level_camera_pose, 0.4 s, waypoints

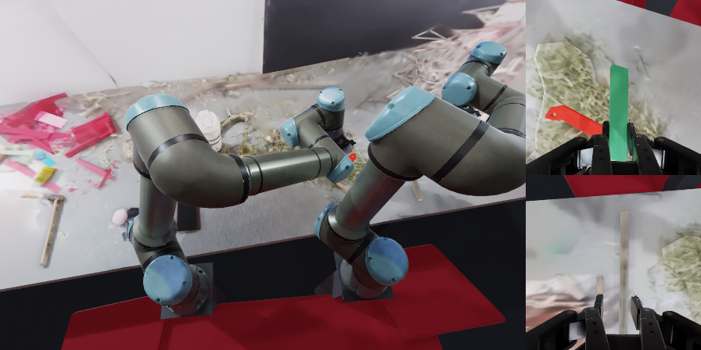R 591 800 614, 0 100 -8, -100 0 -7, 37. L 230 867 546, 17 98 -2, -84 14 -53, 23. Camera 982, -1 87 49, 100 2 0
R648700404500600492400500493037 L558717387517598498416514447023

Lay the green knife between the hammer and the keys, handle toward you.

R648700404500600492400500493036 L554715386517598498416514448000
